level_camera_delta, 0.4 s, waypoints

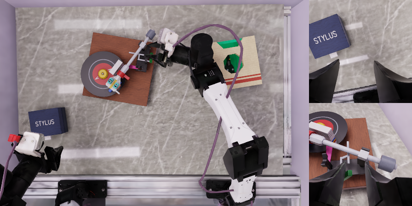R -20 708 180, -94 20 28, 29 -1 96, 34. L -344 663 -143, 13 77 63, 98 0 -20, 61. Camera 856, -1 100 0, 100 1 0

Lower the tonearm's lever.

R501501498499500500500 L500500500500500500501
